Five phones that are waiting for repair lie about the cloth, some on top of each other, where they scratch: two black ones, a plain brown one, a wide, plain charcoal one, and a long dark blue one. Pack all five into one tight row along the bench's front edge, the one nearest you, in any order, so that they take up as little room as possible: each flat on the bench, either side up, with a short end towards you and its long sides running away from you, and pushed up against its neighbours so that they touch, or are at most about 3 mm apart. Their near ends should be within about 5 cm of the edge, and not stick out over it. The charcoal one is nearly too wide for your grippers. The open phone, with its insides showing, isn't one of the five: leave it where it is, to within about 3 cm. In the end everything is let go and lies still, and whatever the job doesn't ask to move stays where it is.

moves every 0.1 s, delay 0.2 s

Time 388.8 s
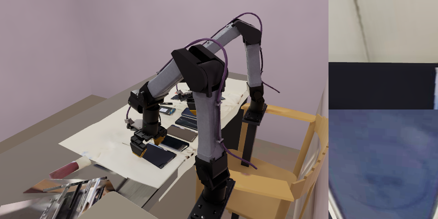C527 R544646516508595470550522584087 L487648445492599505563501578088

L514491488505503484500
L522491482504504480500
L527492480501505480500
L530492478499504479500
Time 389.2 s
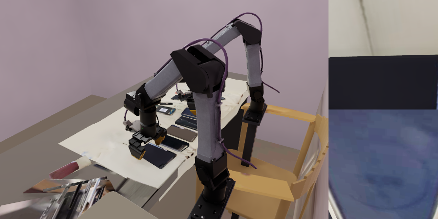C527 R544646516508595470550522584087 L487648444499599511564492577092

R497500495501500501500 L530494488498503484500
R494500490502500502500 L529495496498502487500
R491500486502501504500 L528495503498501490500
R489500484503501505500 L527495508498500492500
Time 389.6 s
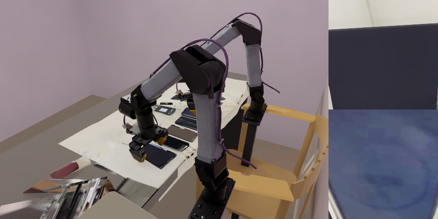C527 R544646516508595470550522584087 L491647440510598514565483574092

R487500484503501505500 L526495512499499493500
R486501483503501506500 L523495514500498494500
R485501483502502506500 L521495514500497495500
R483500482502502507500 L519496515501497496500
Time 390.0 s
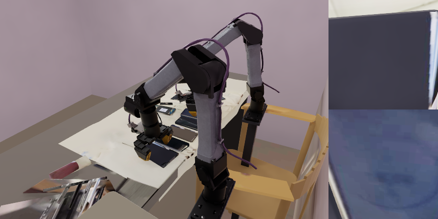C527 R543646512506596472549521584087 L495647443513598512566482572092

R484500483502502508500 L516496514501497496500
R484499484501501508500 L514495514502497497500
R486499488500501507500 L510495511502497497500
R489500492500501506500 L507495509502497497500
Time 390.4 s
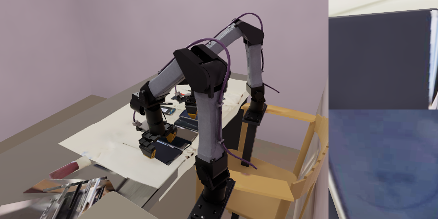C527 R541646508504597476550519585087 L499647446514598511566482573092

R490500493499501505500 L506495508503498497500
R490500493499500505500 L506495508502498497500
R494499499499499505500 L502495502502498497500
R499498505499499505500 L498494496502498497500
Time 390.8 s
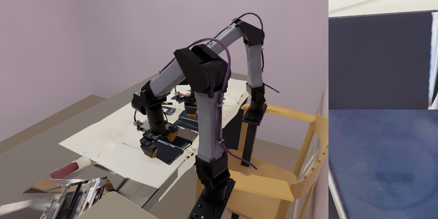C527 R540646508503597476551519584087 L500647446514598511565482573092

R503489511499499505500 L495484490502499497500
R508480516499499504500 L492475484502499497500
R506463511506500505500 L494454489501498505500
R507451504512502504500 L498434499501496512500
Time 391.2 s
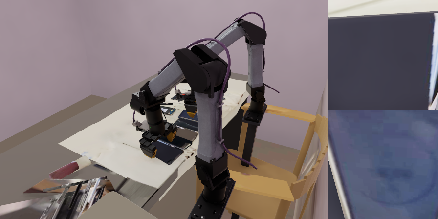C527 R539643509497597476550522584087 L499646445516598513564480575092

R502441495517503504500 L501420513502495518500
R496437490520506505500 L503418518500492520500
R496444491522509503500 L504428515498488519500
R498453496523511502500 L503437511497485519500
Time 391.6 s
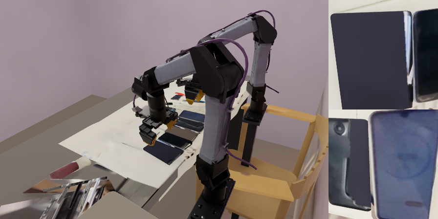C527 R536626507484597483547523585087 L499629447505598518565483574092

R500464501524512502500 L501446506497484520500
R500473505525513502500 L498449504499484522500
R502492510521511499500 L494462499500486517500
R504505514516509496500 L490472494500488512500
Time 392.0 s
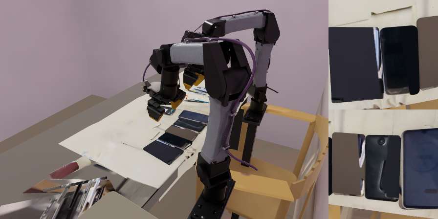C527 R531605500471596498549517586087 L504613455489598518562493578092

R505511516512507495500 L488480492500491508500
R503511513510505495500 L490482493501494507500
R501511510508503495500 L490482496502495507500
R501511508507502495500 L491482496502496506500
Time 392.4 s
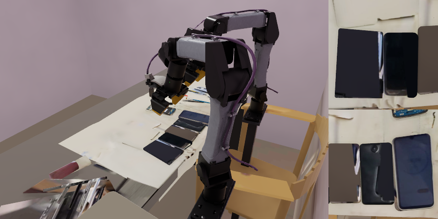C527 R532602500470595509554509584087 L504609456480597515557499582092

R501509506506501496500 L492484497502497505500
R501504504503501498500 L495489498502498504500
L498495498
hold
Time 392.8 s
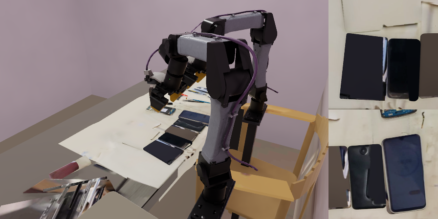C527 R532605502474595515556502583087 L502605455475596516554500584092

hold
hold
L500502501
L500502501
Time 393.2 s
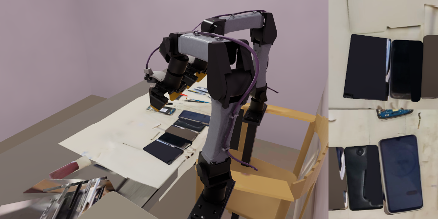C527 R532605503474595516557501582087 L502604454474595515553501584092

L500502501
L500502501
L500501501
L500501501
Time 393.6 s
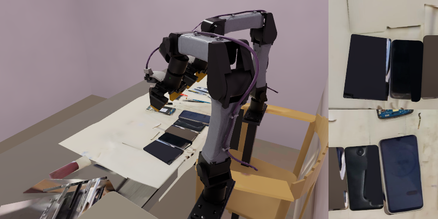C527 R532605503474595516557501582087 L502604454474595515553501584092

L501501501
L500501501
hold
hold
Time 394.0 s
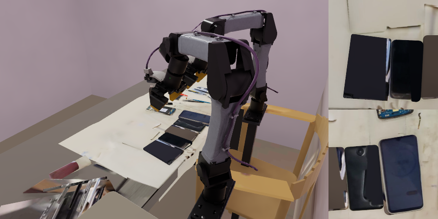C527 R532605503474595516557501582087 L502604454474595515553501584092

hold
hold
hold
hold
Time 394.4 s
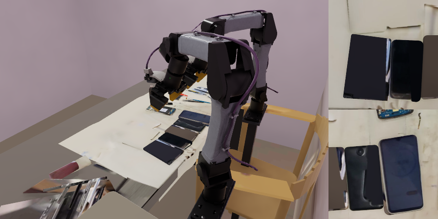C527 R532605503474595516557501582087 L502604454474595515553501585092

done
